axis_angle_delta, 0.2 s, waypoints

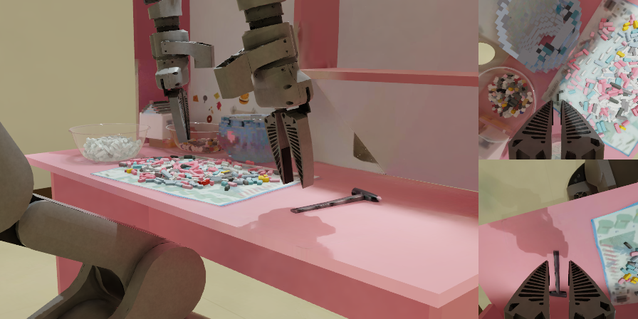R 405 -368 57, 17 -13 -98, 22 97 -9, 44. L 533 100 57, 11 -6 -99, -78 -63 -5, 18. Camera -276 -986 258, 66 73 -19, 74 -67 0

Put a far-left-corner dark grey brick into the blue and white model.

right position: -0.2 -0.2 -0.4; rotation: -0.29 0.04 0.96 0.8; gripper: 4.6
left position: 0.0 -0.3 -0.5; rotation: -0.05 0.72 0.69 0.5; gripper: 1.9
